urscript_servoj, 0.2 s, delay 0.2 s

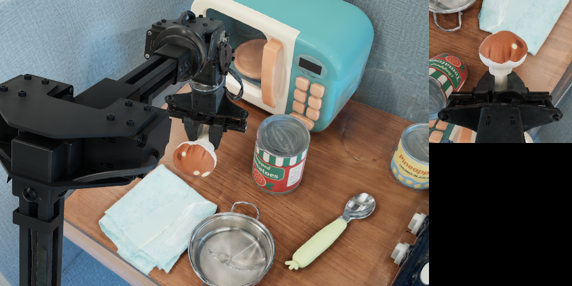R joints 20 28 -1 0 65 -4, 359 127 65, -2 -1 -100, -38 92 0, 18. Camera 28 -149 608, 48 38 -79, 62 -78 0
servoj([0.3475, 0.4856, -0.0199, 0.0067, 1.1327, -0.0671])
rq_move(174)

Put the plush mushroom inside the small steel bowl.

servoj([0.2932, 0.2571, 0.2871, 0.0019, 1.0259, -0.1119])
rq_move(255)
